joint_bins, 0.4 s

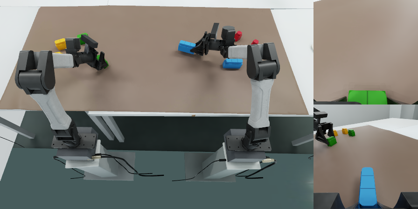R joints 9 136 88 24 -60 -16, 526 -179 47, 31 93 -20, 94 -33 -9, 28. L joints 1 108 57 9 31 24, 445 340 23, 64 -51 -58, -62 -79 1, 73. Camera -222 18 860, 44 1 -90, 1 -100 0

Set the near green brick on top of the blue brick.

153 129 123 144 157 141 0 128 128 128 128 128 128 251
